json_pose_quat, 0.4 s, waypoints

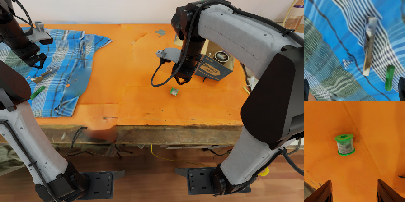R 356 -132 117, -2 -3 -100, 86 -51 0, 49. L 461 464 124, 9 31 -95, -63 -72 -30, 98. Camera 57 3 567, 41 -3 -91, -4 -100 2
{"right": {"position": [0.356, -0.132, 0.117], "rotation": [0.009, 0.869, 0.494, -0.016], "gripper": 0.049}, "left": {"position": [0.461, 0.464, 0.124], "rotation": [0.165, -0.927, 0.337, 0.013], "gripper": 0.098}}

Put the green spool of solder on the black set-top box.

{"right": {"position": [0.348, -0.117, 0.084], "rotation": [0.000, 0.844, 0.536, -0.001]}, "left": {"rotation": [0.164, -0.927, 0.337, 0.013]}}
